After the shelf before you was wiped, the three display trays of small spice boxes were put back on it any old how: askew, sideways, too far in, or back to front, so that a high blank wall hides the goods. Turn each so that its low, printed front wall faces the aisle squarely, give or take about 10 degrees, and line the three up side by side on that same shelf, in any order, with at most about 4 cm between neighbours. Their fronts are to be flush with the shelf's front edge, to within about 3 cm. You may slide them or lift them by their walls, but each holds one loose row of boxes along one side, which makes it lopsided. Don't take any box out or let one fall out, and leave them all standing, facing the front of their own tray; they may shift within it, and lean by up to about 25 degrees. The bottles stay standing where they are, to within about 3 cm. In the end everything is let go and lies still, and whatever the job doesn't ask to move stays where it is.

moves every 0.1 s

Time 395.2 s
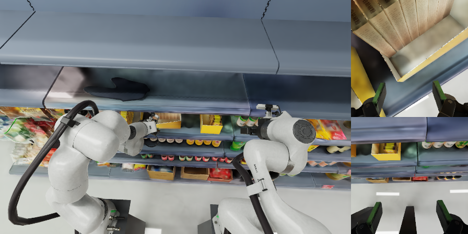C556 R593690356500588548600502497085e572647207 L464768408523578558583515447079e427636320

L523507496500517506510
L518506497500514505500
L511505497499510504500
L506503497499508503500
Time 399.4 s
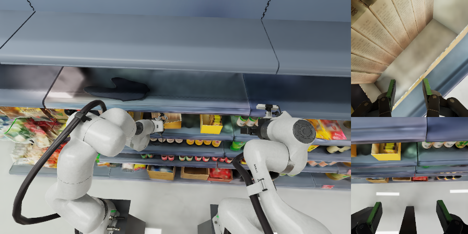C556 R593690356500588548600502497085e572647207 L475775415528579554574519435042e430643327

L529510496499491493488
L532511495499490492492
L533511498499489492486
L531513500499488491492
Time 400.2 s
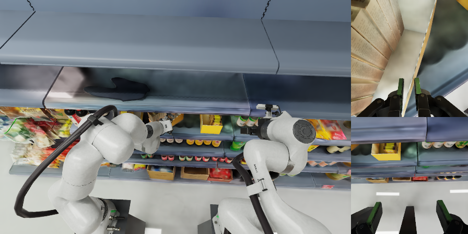C556 R593690356500588548600502497085e572647207 L490773414528576558585508449014e439646323

L528510514499489492489
L524510516499489493494
L521509516499491494490
L516509515499492495495
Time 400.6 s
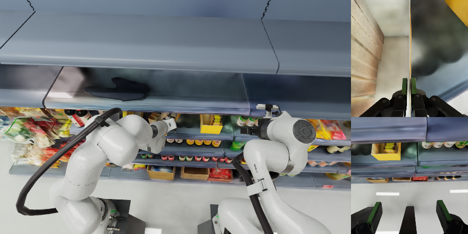C556 R593690356500588548600502497085e572647207 L495773416528575560589502455004e443648323

L512509512500494496500
L509509511500495498500
L507509509500496498500e513512500
L507509509500496498500
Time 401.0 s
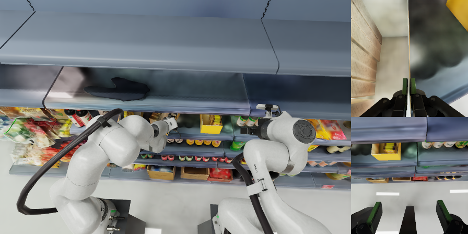C556 R593690356500588548600502497085e572647207 L496773417528575560590501457003e444649323

L506509508500497499497
L506509507
L506509506
L504509505
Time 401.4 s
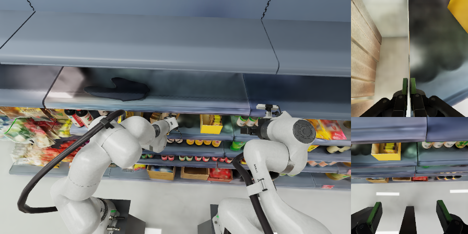C556 R593690356500588548600502497085e572647207 L497773418528574561591500459003e446650322

L503509503
L502509502
L501508500
L500508500
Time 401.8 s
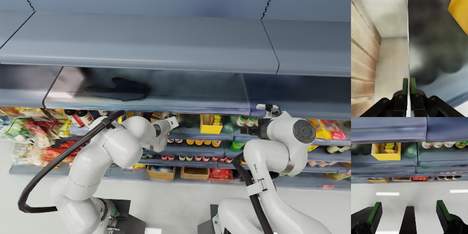C556 R593690356500588548600502497085e572647207 L498773419528574562591500460003e446650322

L500508499
L500508499
L496497499500498500497
L493485499501496500497
L484482499502491499497
L475480498502487499497
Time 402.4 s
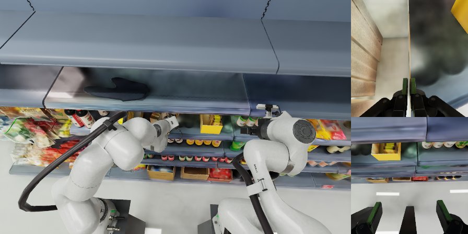C556 R593690356500588548600502497085e572647207 L496772420525573563593500464003e448650320

L463482499503482499497
L453484499504478499497
L451484501506478499497
L454484503506480499497
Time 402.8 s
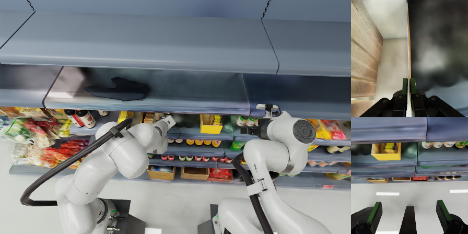C556 R593690356500588548600502497085e572647207 L485771420511572568599499485003e454651314

L466488503506486500497
L475493502505491500497e511504486
L483499501505495500497e509506492
L487505500504497500497
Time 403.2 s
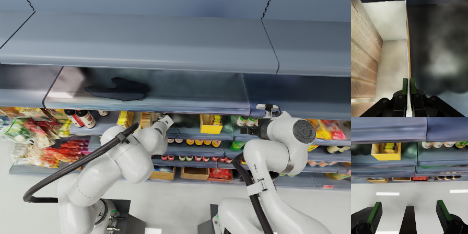C556 R593690356500588548600502497085e572647207 L481771421505570571600499494003e458653311

L488505498503498501497
L487502498502498501497
L487499498
L487499498
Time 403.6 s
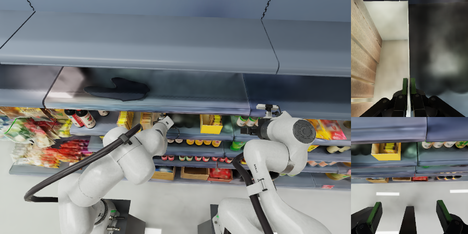C556 R593690356500588548600502497085e572647207 L481773421505570571600499494003e459654311

L487499498
L487499498
L488499498
L490499497
L493499497
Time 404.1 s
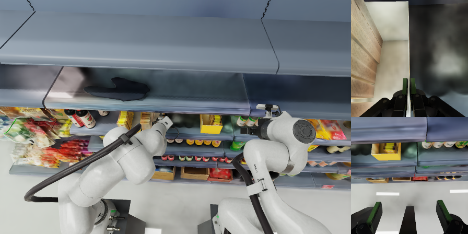C556 R593690356500588548600502497085e572647207 L479772421504569572600499495003e459655311

L495499497
L496499497
L497499497
L499499498
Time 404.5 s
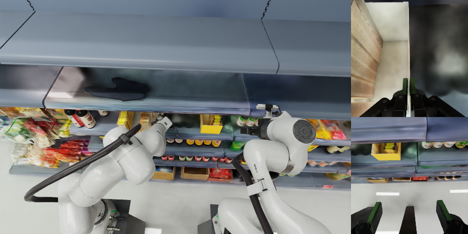C556 R593690356500588548600502497085e572647207 L478772421503568573600500496003e459655311

L500499498
L500499498
L500499498
L500499498
L500499498
R497505504500502501500 L500500499500500500523
R495511508500505503500 L501500500500500500523
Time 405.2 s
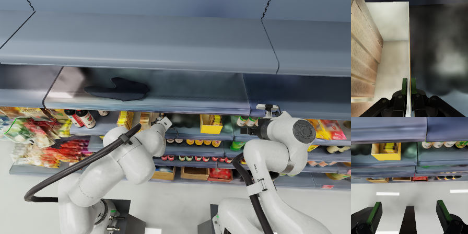C556 R593690356500588548600502496085e572646207 L477773421503569573600500496010e459654311

R489522517501510505500 L501495494500500500521
R485532526502514508500 L503488489500500499511
R479546535502519511500 L503480475
R477556540502523513500 L502474462499501499500e493472466
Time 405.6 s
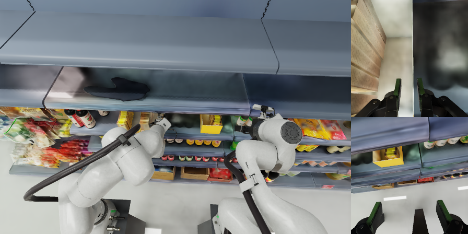C556 R588699362500586551598510483085e571642212 L476771417502569572600501496026e458652308

R476564543501526514500 L495472454498502500507e486465463
R477569544501528515500 L489473450496502499507
R477571543501528516500 L476473453495502499513
R478573542502529517500 L465471458494502499508
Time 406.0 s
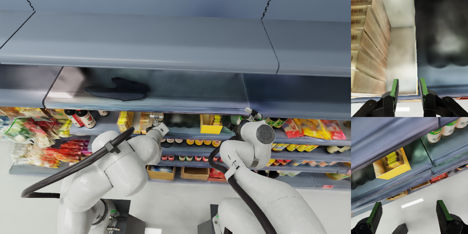C556 R580717373501585553587525458085e570629229 L471766403502571570600501495037e453642300

R477574540502529517500 L449465465493503499515
R476575538502529518500 L438460469492505500509
R475574535501529518500 L433459475492507499519
R476571534501529518500 L433461479492509498513
